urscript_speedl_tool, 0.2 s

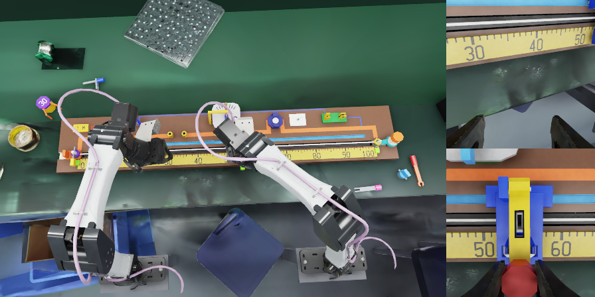R 59 966 267, 0 95 30, 100 -2 5, 21. L -181 913 229, 44 90 3, 90 -44 2, 46. Camera 1084, 0 96 27, 100 0 0

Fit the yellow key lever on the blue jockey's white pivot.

speedl(in_tool([-0.018, -0.001, 0.021, 0.01, 0.44, 0.00]), a=5) # right
rq_move(255) # right
speedl(in_tool([0.000, 0.000, 0.000, 0.00, 0.00, 0.00]), a=5) # left
rq_move(124) # left
